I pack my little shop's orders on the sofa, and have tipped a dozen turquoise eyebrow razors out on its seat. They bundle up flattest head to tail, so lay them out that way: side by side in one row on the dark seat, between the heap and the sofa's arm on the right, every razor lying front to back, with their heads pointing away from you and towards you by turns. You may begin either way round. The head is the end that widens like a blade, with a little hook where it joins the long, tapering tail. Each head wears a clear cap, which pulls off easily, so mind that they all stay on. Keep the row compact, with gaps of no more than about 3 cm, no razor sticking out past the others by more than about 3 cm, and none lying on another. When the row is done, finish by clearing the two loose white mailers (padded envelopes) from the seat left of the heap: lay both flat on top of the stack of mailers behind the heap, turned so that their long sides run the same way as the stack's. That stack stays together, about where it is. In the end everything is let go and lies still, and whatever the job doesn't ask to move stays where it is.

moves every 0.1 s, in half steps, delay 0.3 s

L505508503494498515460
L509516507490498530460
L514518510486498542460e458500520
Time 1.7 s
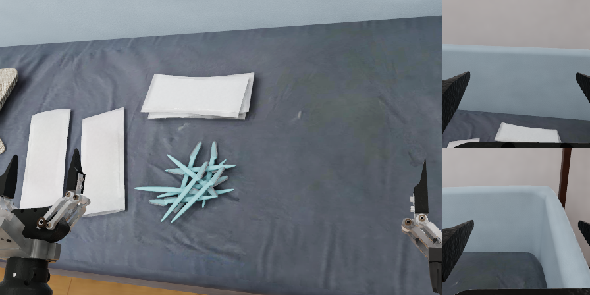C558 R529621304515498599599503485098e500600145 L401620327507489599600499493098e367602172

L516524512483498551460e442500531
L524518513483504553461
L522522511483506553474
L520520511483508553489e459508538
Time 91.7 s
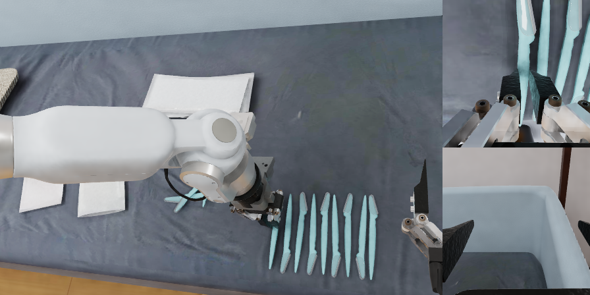C558 R529621304515498599599503485098e500600145 L461712321508599490598490480011e386581309

hold
hold
hold
hold
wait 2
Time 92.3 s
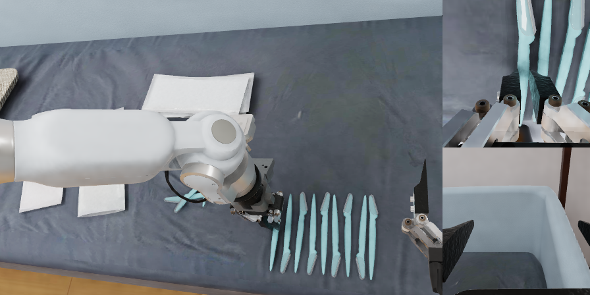C558 R529621304515498599599503485098e500600145 L460713320508599489598490481011e385583308

L500500500500500500514
L500500500500500500507
hold
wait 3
L499478504
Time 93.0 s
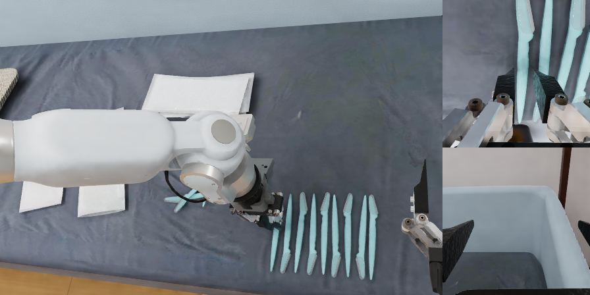C558 R529621304515498599599503485098e500600145 L460713321508599489598490481018e385583308

L495454507
L476434530504500501500
L456428547507500503500e440470503
L431444569507498505500e435478495
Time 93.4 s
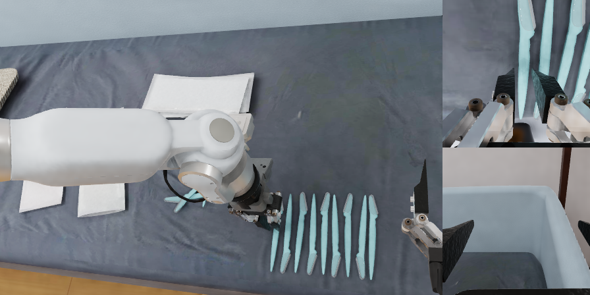C558 R529621304515498599599503485098e500600145 L460711320508599489598490481017e383581309

L420462578507498503500
L416482579507498505500
L422494574507498507500
L432506562507500507500
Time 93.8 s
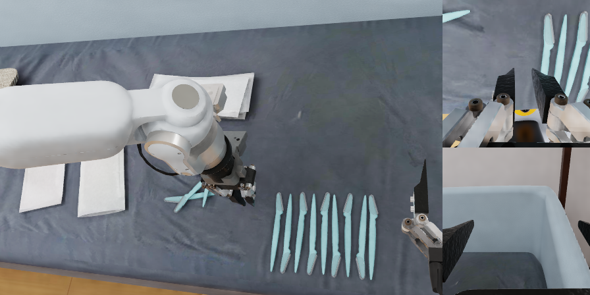C558 R529621304515498599599503485098e500600145 L449699331505600493598494481017e374576310

L439512555507498505500
L453516541
L462518532503500504500
L480512515e507492505
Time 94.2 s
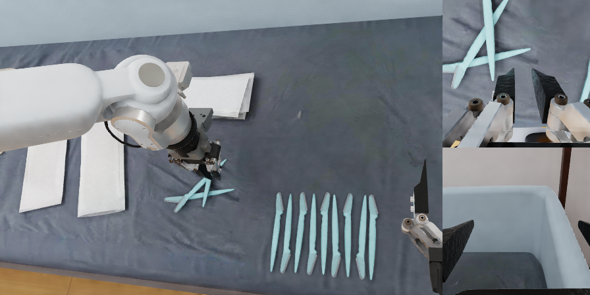C558 R529621304515498599599503485098e500600145 L436698343501600498598498480017e368572309

L494506503e507490505
hold
hold
hold
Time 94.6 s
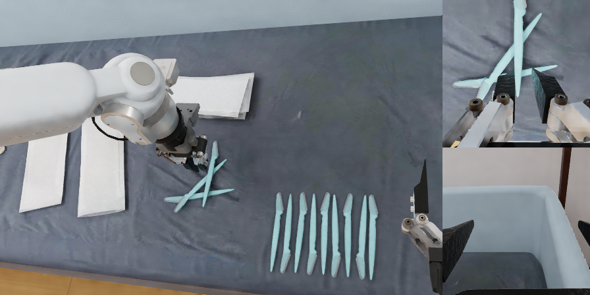C558 R529621304515498599599503485098e500600145 L428701349499600500598501481017e368572309

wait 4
L494518489
L491536477500498500500
L488550473
L489554481
L495542493
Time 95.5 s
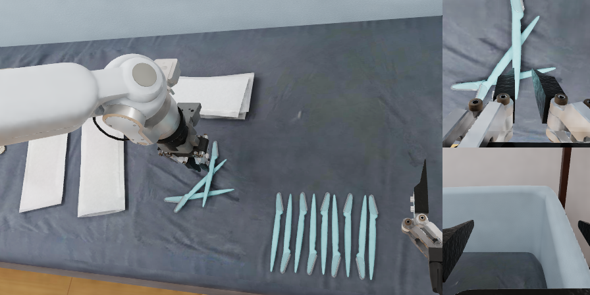C558 R529621304515498599599503485098e500600145 L429701350500600500598500481017e368571310

L497532494e521506505
L500516498e515496506
L496504501
hold
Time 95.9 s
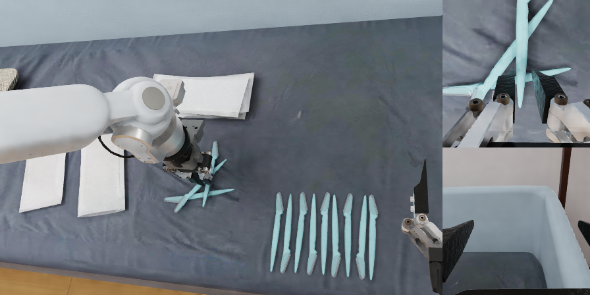C558 R529621304515498599599503485098e500600145 L428711346500600500598500482017e370576308

hold
hold
L498502500500500500483
L500502500500500500483
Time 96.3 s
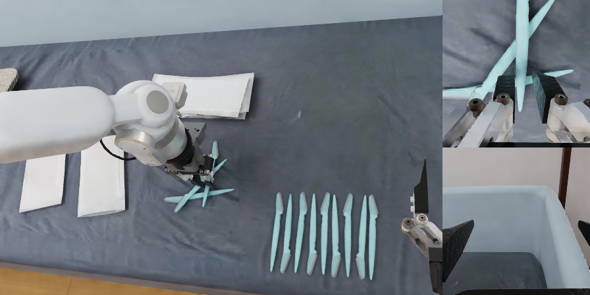C558 R529621304515498599599503485098e500600145 L428713346499600500598501482017e372576309

L498502500500500500491
L500502498500500500492
L502482498500506500492
L503460495500512500492
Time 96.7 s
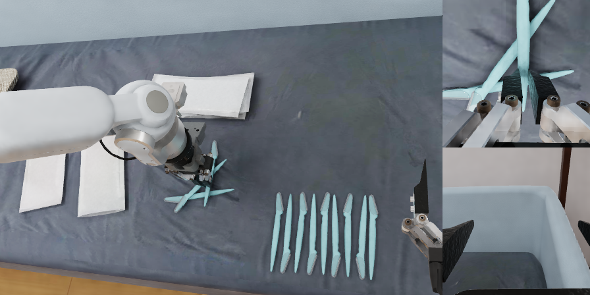C558 R529621304515498599599503485098e500600145 L427713346500600500598500482009e372576309

L508444497500528498492e493444519
L512444496500544498492e501434522
L512450496500554500492
L515458492500556500492
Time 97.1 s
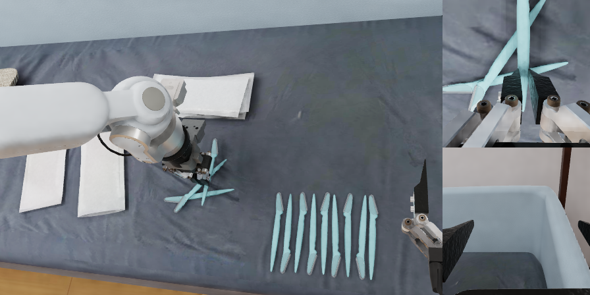C558 R529621304515498599599503485098e500600145 L428708345500600500597500475009e371572310

L519466489500556500492
L518470487500558500492e535442519
L519474489498558498492e546438522
L513476494500558500492
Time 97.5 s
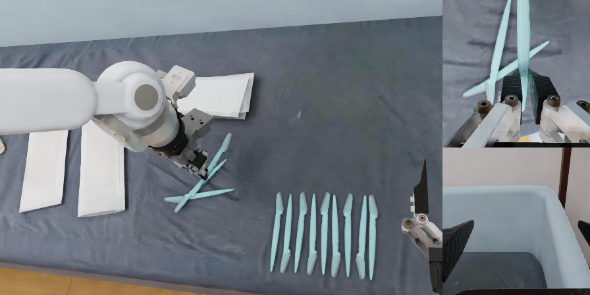C558 R529621304515498599599503485098e500600145 L430699344500600500580500440009e372561314

L511480494502558500492
L516484488500558500492
L517484489500556500492e560448509
L517484491500556500492e564448507
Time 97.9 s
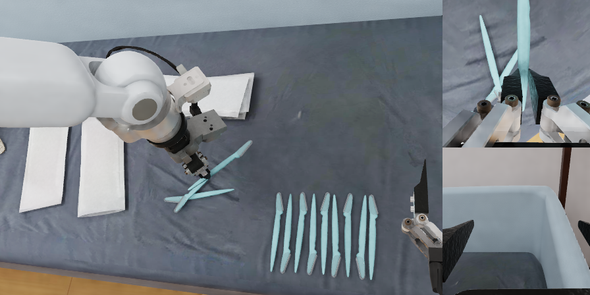C558 R529621304515498599599503485098e500600145 L434695343501600499553499415009e378552316

L511486492502560502492
L513488490502558500492
L514490488500556500492
L515490490500556500492
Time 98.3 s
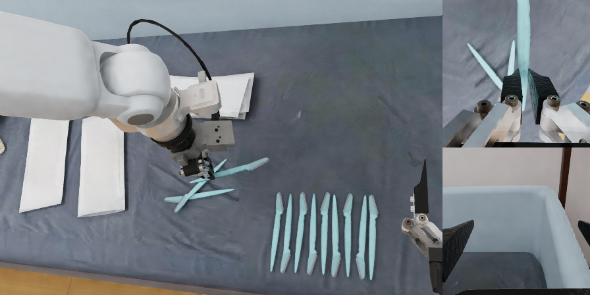C558 R529621304515498599599503485098e500600145 L438691341502600499508499400009e389543318

L515492490500558498492e502498500
L513492490500558500492e490504499
L518494487500554498492
L520496485499556496492
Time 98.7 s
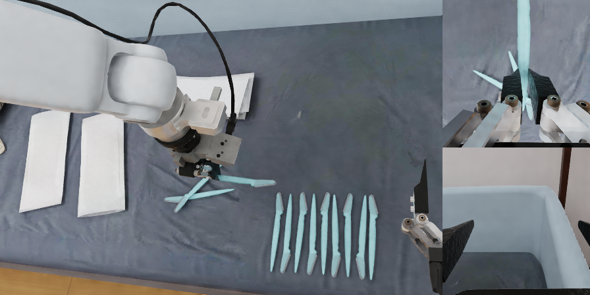C558 R529621304515498599599503485098e500600145 L440690339502600499471500404009e396538318

L516494488500556498492e500502500
L513494490502556500492e488508502
L520496487499554496492
L518498483500556498492
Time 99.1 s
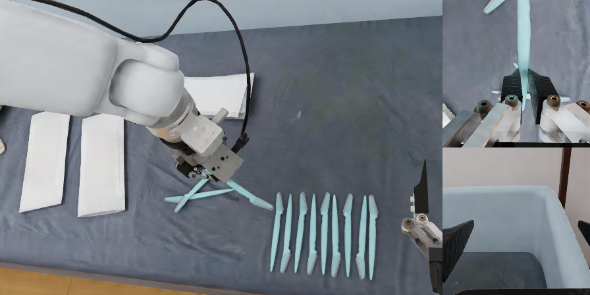C558 R529621304515498599599503485098e500600145 L443688337503600499429501429009e397537318

L515498490502554498492e494510501
L515496492502550498492e480518501
L512500488498534498492
L512500488498526498492
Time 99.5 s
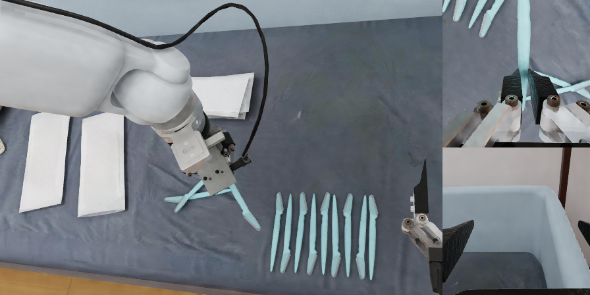C558 R529621304515498599599503485098e500600145 L446688335503600498409502459009e398537318

L507500495500514500492e486514500
L502500500e482514501
hold
hold
